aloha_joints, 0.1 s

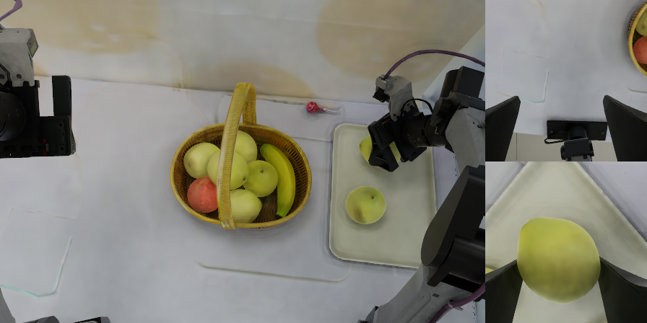R joints -20 111 79 -45 -31 -54, 384 -305 55, 36 42 -83, 63 -77 -11, 73. L joints 12 86 110 -87 5 9, 274 280 306, 47 2 -88, 3 -100 0, 87. Camera 3 4 864, 40 -2 -92, -1 -100 2
[0.209, 1.494, 1.924, -1.518, 0.081, 0.155, 1.00, -0.353, 1.935, 1.381, -0.790, -0.544, -0.938, 0.84]

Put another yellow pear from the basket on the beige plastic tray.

[0.209, 1.494, 1.924, -1.518, 0.081, 0.155, 1.00, -0.351, 1.944, 1.387, -0.804, -0.553, -0.932, 0.63]
